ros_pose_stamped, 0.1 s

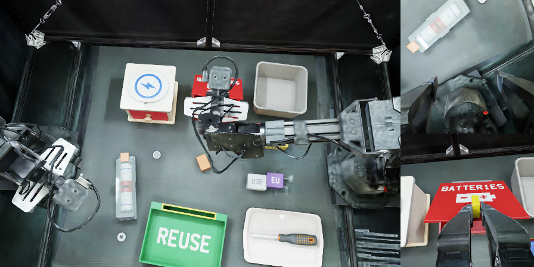R 172 -31 185, 78 -5 -62, -6 -100 0, 10. L -90 305 221, -7 -11 -99, -88 48 1, 72. Camera -182 12 923, 30 0 -95, 4 -100 1
right_pose: {position: {x: 0.1718, y: -0.0306, z: 0.1849}, orientation: {x: 0.900, y: -0.026, z: 0.435, w: 0.015}}
right_gripper: {position: 0.0097}
left_pose: {position: {x: -0.0896, y: 0.3049, z: 0.2214}, orientation: {x: 0.511, y: -0.857, z: 0.029, w: 0.060}}
left_gripper: {position: 0.0722}

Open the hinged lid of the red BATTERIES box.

right_pose: {position: {x: 0.1905, y: -0.0323, z: 0.2017}, orientation: {x: 0.941, y: -0.036, z: 0.337, w: 0.005}}
right_gripper: {position: 0.0000}
left_pose: {position: {x: -0.0895, y: 0.3050, z: 0.2214}, orientation: {x: 0.511, y: -0.857, z: 0.029, w: 0.060}}
